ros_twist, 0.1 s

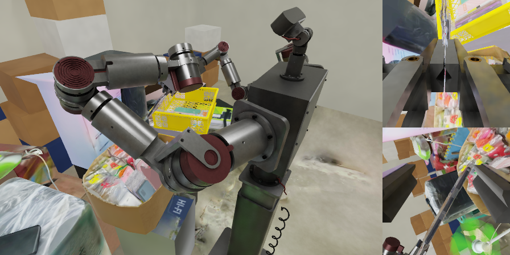R 494 -50 264, 35 85 -40, -37 -27 -89, 56. L 383 97 322, 60 -47 -65, -78 -18 -59, 1. Camera -179 703 704, 48 -67 -56, -81 -58 0

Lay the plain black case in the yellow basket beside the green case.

right_twist: {linear: {x: -0.025, y: 0.144, z: 0.116}, angular: {x: 0.20, y: 0.23, z: -0.27}}
right_gripper: {position: 0.056}
left_twist: {linear: {x: 0.022, y: -0.042, z: 0.115}, angular: {x: 0.11, y: -0.73, z: -0.04}}
left_gripper: {position: 0.000}
